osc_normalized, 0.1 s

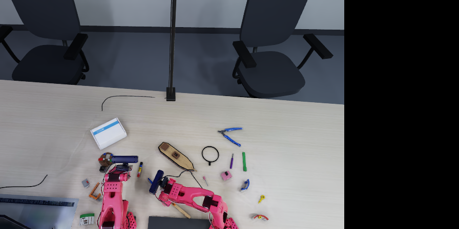R 75 25 17, 2 0 -100, 83 -56 2, 23. L 164 194 93, 47 5 -88, -16 99 -3, 21. Camera -105 24 878, 57 0 -82, 4 -100 3

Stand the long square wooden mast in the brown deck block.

[-0.007, 0.000, -0.008, 0.005, -0.001, 0.001, 0.60, 0.000, 0.000, 0.000, 0.000, 0.000, 0.000, 0.65]
